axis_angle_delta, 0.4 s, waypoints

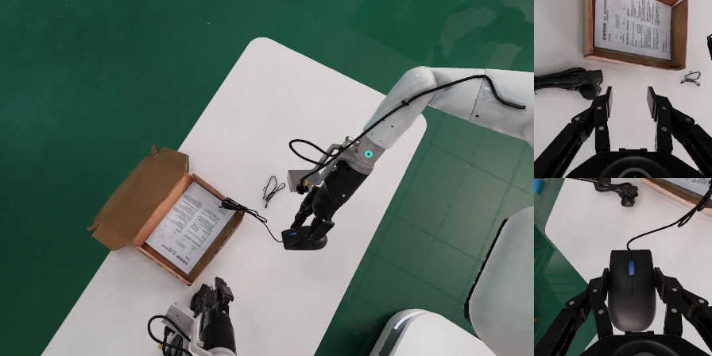R 451 -60 179, 11 71 -70, 57 -62 -54, 57. L 548 144 137, 45 -42 -79, -1 -89 46, 45. Camera 416 120 1191, 16 -24 -96, -83 -55 0

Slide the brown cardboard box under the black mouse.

right position: 1.3 -1.3 -2.0; rotation: -0.77 -0.46 0.44 17.5; gripper: 1.6
left position: 4.7 1.9 -3.0; rotation: 0.97 -0.23 0.02 16.4; gripper: 4.2
